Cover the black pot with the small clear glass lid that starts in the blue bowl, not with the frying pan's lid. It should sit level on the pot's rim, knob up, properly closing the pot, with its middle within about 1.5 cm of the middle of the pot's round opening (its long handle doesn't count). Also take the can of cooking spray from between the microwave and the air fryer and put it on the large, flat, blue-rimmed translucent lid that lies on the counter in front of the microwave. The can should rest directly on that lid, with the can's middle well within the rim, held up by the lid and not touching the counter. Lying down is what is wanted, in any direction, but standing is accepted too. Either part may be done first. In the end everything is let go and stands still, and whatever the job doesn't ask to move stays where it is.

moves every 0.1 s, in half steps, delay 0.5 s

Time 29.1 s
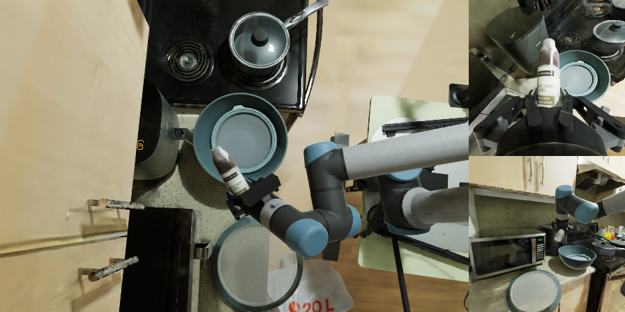C581 R496764263451577542580519557048

R557624383499502479490
R562614398501502483490
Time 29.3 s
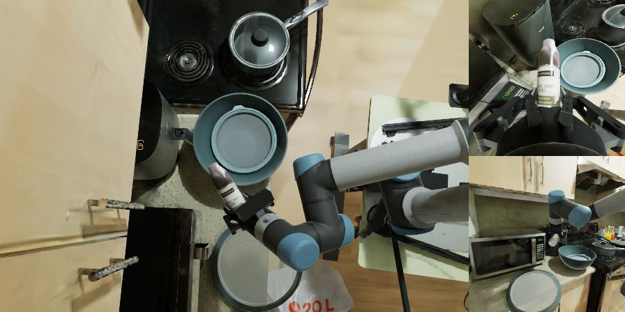C581 R495775250455581537580518557048

R566616398503502482490
R534556456502500492490
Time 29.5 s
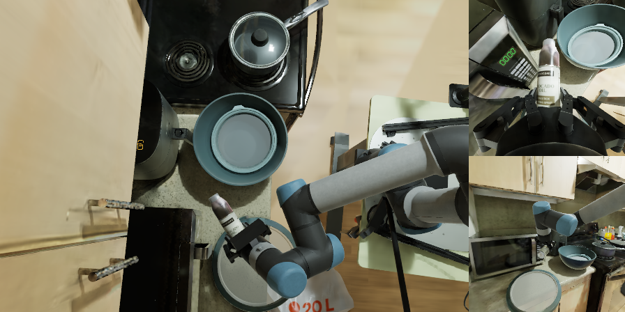C581 R497792230464587533581512557048

R511516491
R503506501
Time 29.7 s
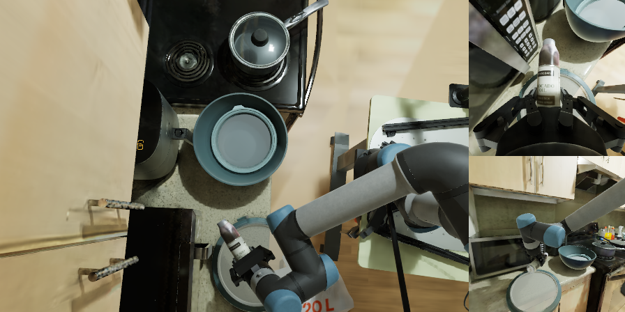C581 R501805216470590531582507557048

R503504501
R503504501
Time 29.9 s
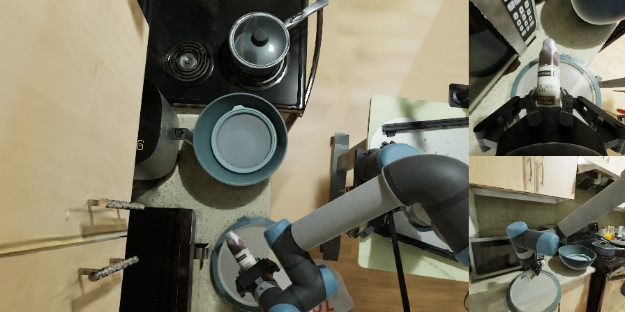C581 R507816206476592532583502556048

R503504501
R503504501
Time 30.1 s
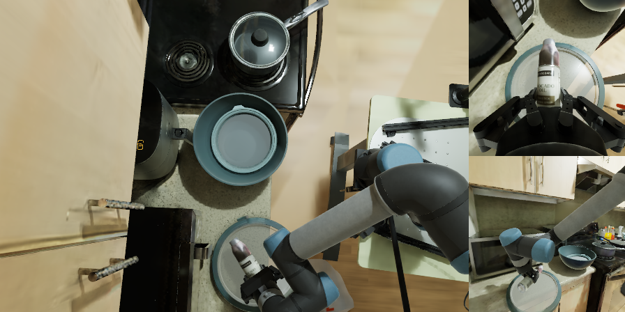C581 R510820203477592532583500556048

R503504501
R503504501
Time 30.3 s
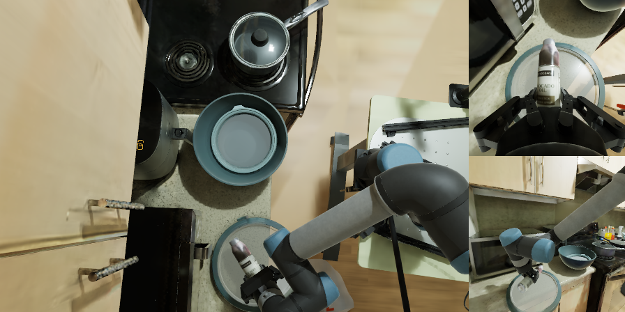C581 R510820203478592532583500556048

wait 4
R500512500
R501524497499500498490
R501524497
R499520498
R500520500
R500522500
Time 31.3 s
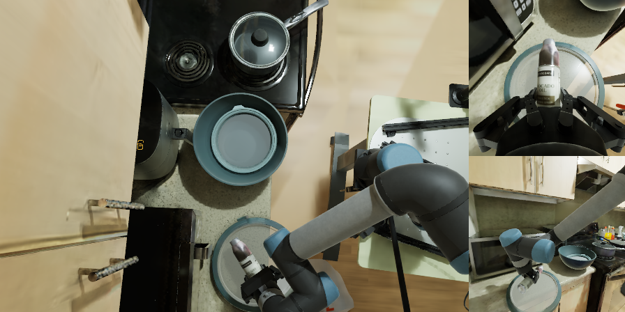C581 R510821203478592532583500556048

R498518501
R498510501
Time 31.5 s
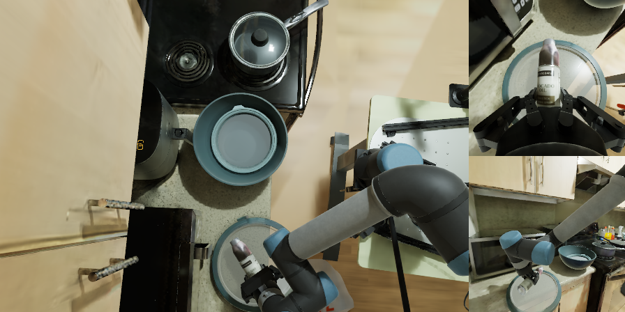C581 R510823202478592532583500556048

R498504501
R499500503500500500537
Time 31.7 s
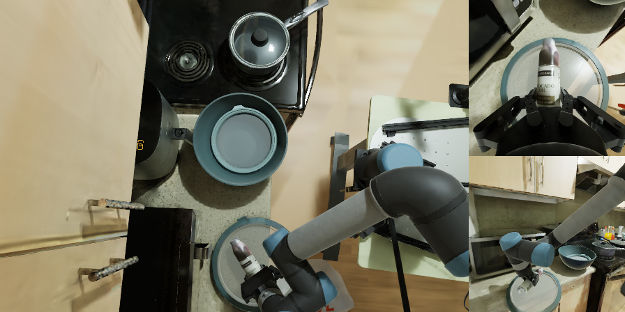C581 R510825202479592532583500556048

R498500501500500500537
R498498501500500500537
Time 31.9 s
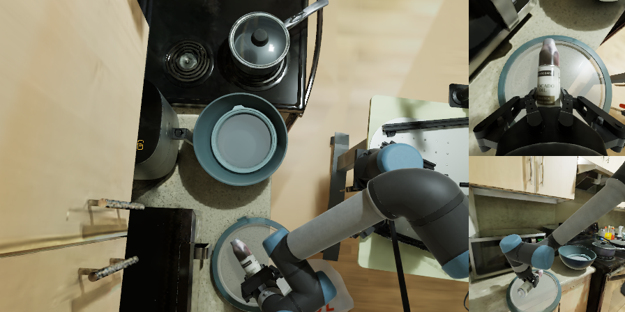C581 R511827202479592532583500556048

R498498501500502500529
R498476501500500500517
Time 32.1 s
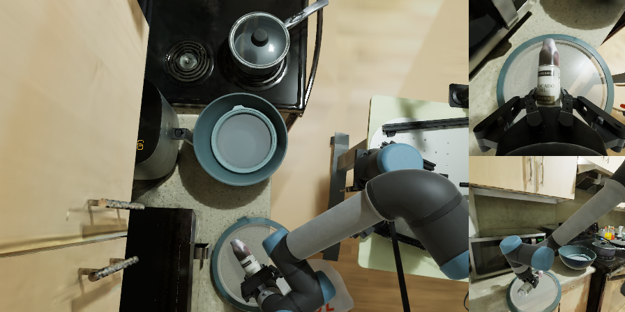C581 R510828202479592532583500556048

R498456501
R508422498
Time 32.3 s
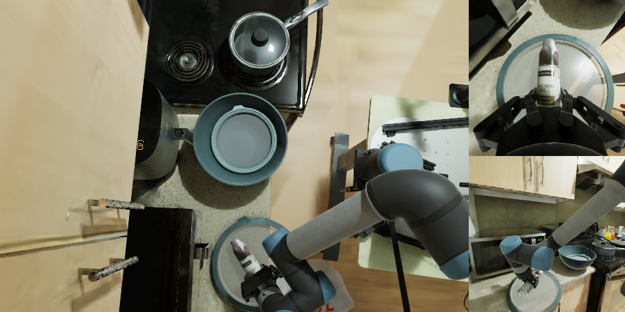C581 R511828202479592532583499556052

R515404498
R527390495
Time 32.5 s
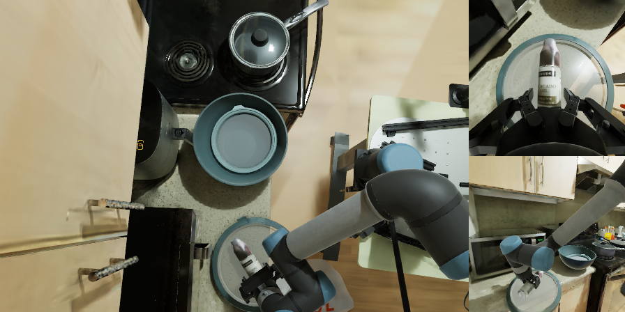C581 R511828202479592532583499556075

R532392494
R531410493
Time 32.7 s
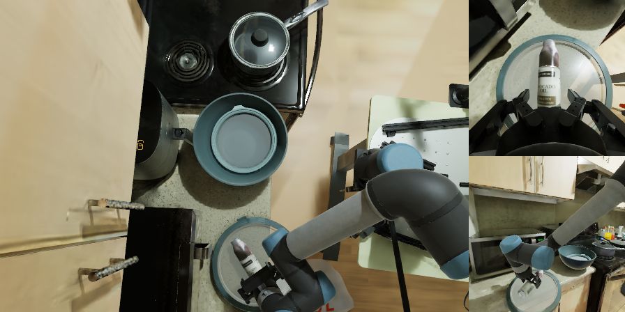C581 R511826203479592532583499556085

R523428495
R512460497
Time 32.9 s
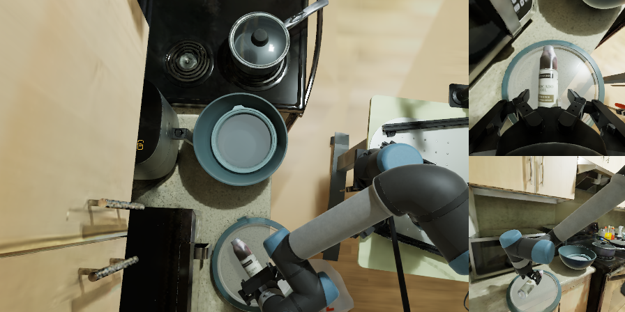C581 R511819203479592532583499556085

R505478497
R501494497
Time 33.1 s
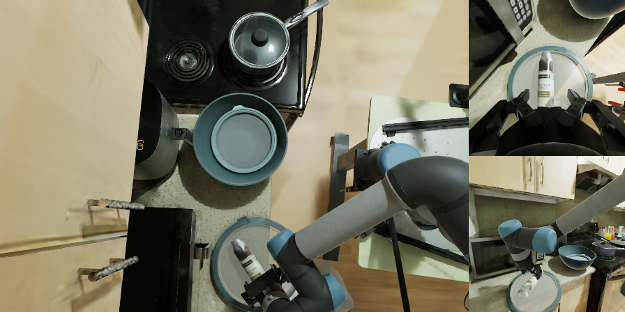C581 R514810202479592532583499556085

R501494497
R501494497
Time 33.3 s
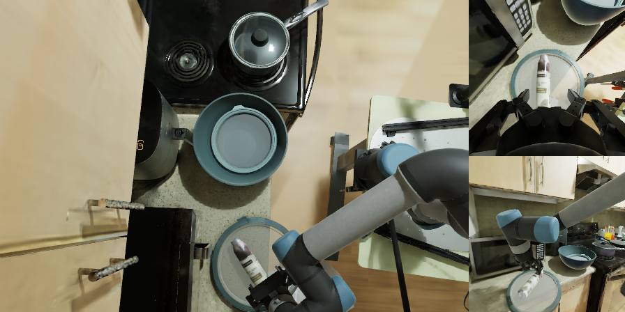C581 R517802202479592532583499556085

R501494497
R500496500
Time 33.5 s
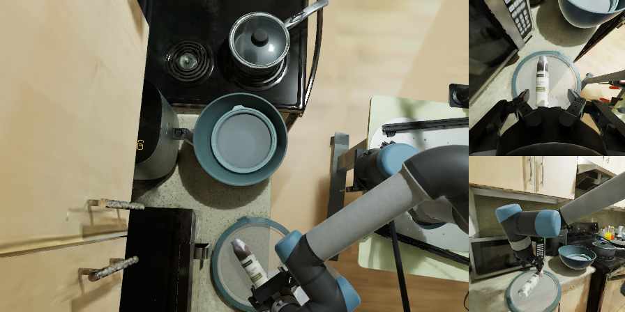C581 R518799202479592532583499556085

hold
hold
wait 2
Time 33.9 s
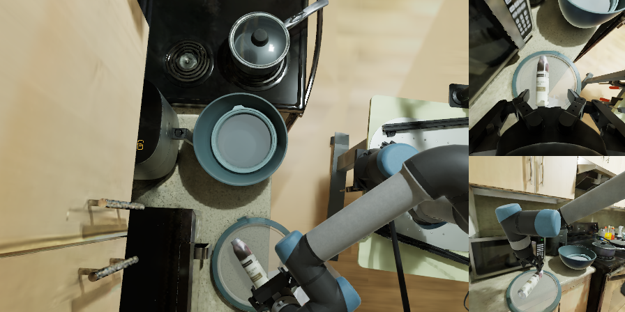C581 R518799202479592532583499556085

hold
hold
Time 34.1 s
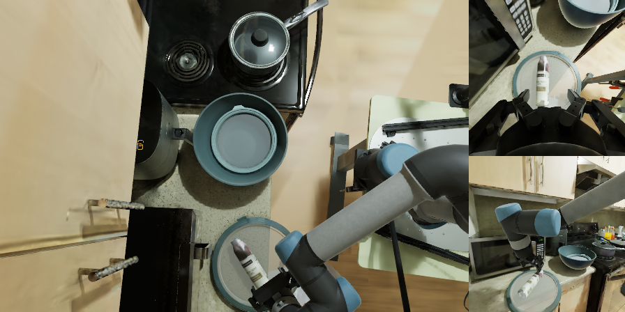C581 R518798202479592532583499556085

hold
hold
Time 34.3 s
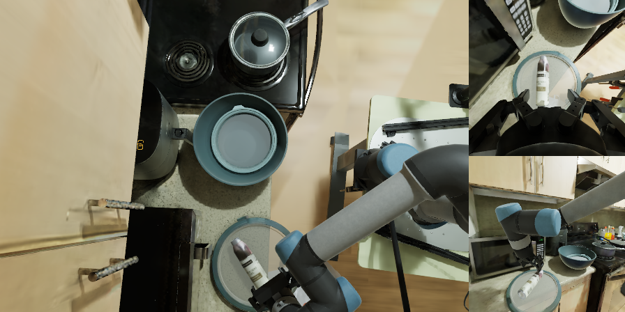C581 R518798202479592532583499556085

hold
hold
